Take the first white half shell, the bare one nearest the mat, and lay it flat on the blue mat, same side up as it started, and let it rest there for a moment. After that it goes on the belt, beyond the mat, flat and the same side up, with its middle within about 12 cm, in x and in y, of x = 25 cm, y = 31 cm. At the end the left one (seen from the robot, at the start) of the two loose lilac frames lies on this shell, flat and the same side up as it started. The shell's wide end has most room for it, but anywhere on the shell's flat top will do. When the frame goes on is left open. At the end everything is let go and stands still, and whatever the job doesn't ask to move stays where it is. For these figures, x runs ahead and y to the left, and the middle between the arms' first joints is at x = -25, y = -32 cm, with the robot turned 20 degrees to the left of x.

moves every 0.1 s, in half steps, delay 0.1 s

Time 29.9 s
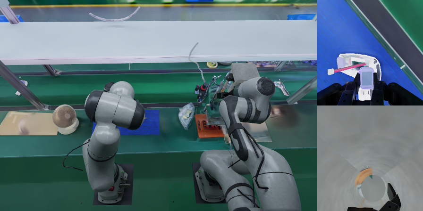C559 R597710387501589546600499500088e583663238 L433800403500600500563500578027e461648331

hold
hold
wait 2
L500500502500500500540
L500498502500500500539
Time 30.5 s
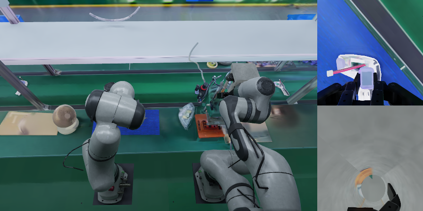C559 R597710387501589546600499500088e583663238 L433800403500600500563500578027e462648331

L510498490502502504539
L523496479506502508530
L534496468513504515520
L534494466517506519511
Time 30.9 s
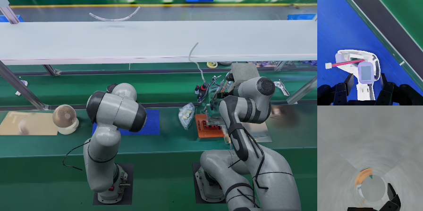C559 R597710387501589546600499500088e583663238 L435800402497600502564500577055e463648329

L519494477511504513500
L517500483508502510500
L513504489508502510500
L517508483509502512500
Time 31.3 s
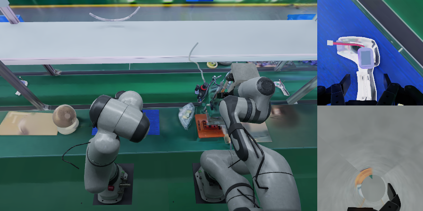C559 R597710387501589546600499500088e583663238 L441799397487598512566500575066e467647320

L517510483508502508500
L506510492
L502510496502500500500e510508504
L504512496e512510505
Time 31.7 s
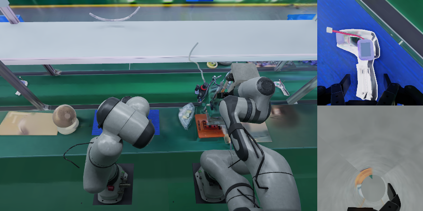C559 R597710387501589546600499500088e583663238 L444801394482597516567500574066e472649318

L508512494
L508512496502500502500
L504508498
L502506498
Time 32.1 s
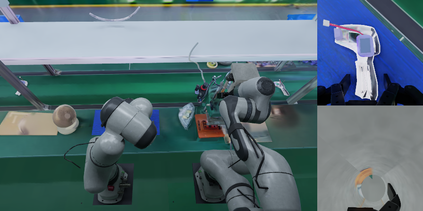C559 R597710387501589546600499500088e583663238 L445803393481597517568500574066e474650319

hold
hold
hold
hold
L500500502500500500460
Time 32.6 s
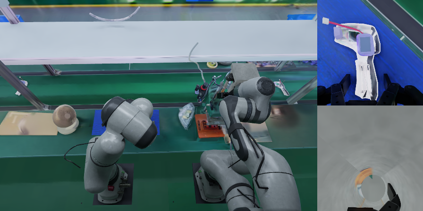C559 R597710387501589546600499500088e583663238 L445804393481597517567500574066e475651319

L500500500500500500460
L500500500500500500460
L500500500500500500460
L500500500500500500460
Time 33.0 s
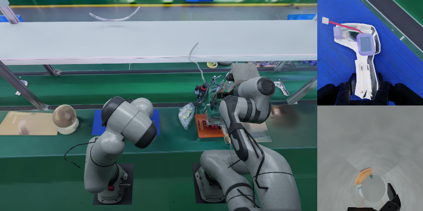C559 R597710387501589546600499500088e583663238 L445804393481597517567500574043e475651319

L500500500500500500460
L500500500500500500460
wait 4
L496476506
L493452512
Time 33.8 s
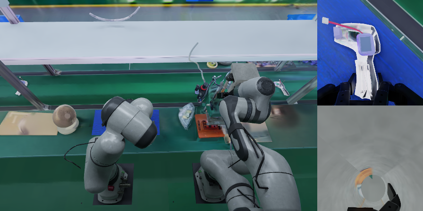C559 R597710387501589546600499500088e583663238 L445803394481597518567500574043e474651319

L485452525498506500490
L476468539498512500490
L463484556500514500490
L467492559500516498490
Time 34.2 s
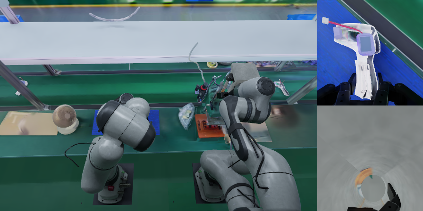C559 R597710387501589546600499500088e583663238 L442796399481596518571500571043e473648315

L471500557500518498490
L471502557500520500490
L471504559500520500490e480510551
L471504559500520500490
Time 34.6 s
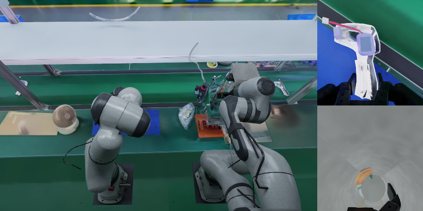C559 R597710387501589546600499500088e583663238 L434795412484597521581500559043e466649326

L469504559500522500490
L471504559500522498490
L469504559500522498490
L469506559500522500490
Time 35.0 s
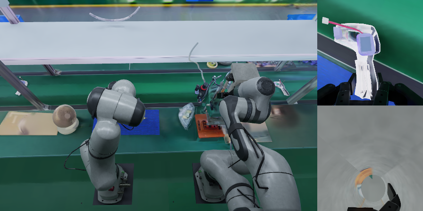C559 R597710387501589546600499500088e583663238 L427795424488597523589500545043e461651336

L471506559500520500490
L473506557498520500490
L469504559498520498490
L469502559500518498490
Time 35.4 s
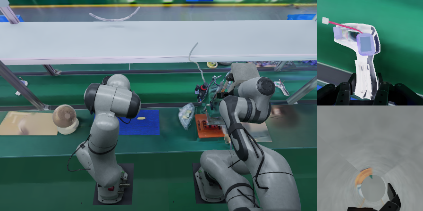C559 R597710387501589546600499500088e583663238 L420796436491597524595501531043e456654345

L469506559500516498490e492528540
L473510555500516500490e500532538
L488508537500510500490
L489512527
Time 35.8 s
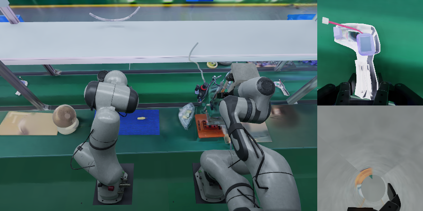C559 R597710387501589546600499500088e583663238 L414797446495597525598500520043e453659351

L489514522500504498490
L487518529
L489516525500504500490e517530521
L497514514e525526513
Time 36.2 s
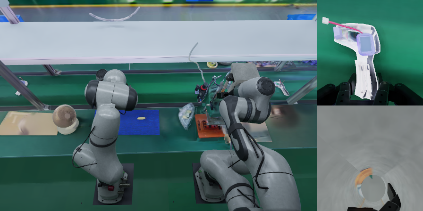C559 R597710387501589546600499500088e583663238 L411800452495597525598500518043e452663356

L506514508
L502514504
L494512506
L498514506
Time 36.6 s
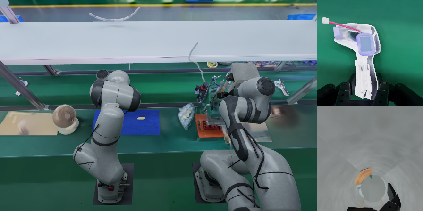C559 R597710387501589546600499500088e583663238 L410803453495597525599501517043e455667358

L502516504e520520509
L502508504e524518505
L504502504
L504500502
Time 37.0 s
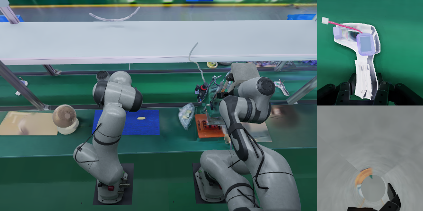C559 R597710387501589546600499500088e583663238 L410805454495597525599501517044e457669360

hold
hold
hold
hold
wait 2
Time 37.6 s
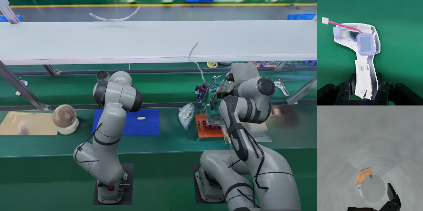C559 R597710387501589546600499500088e583663238 L410805454495597525599500517044e457670360

hold
L500498500500500500531
L500496500500500500531
L500476498500500500531
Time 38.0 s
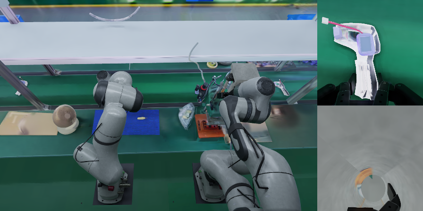C559 R597710387501589546600499500088e583663238 L410805454495597525599500517044e457670360

L502458496500500500523
L505446474504500500514
L506450454508500500500
L507468440512500503500
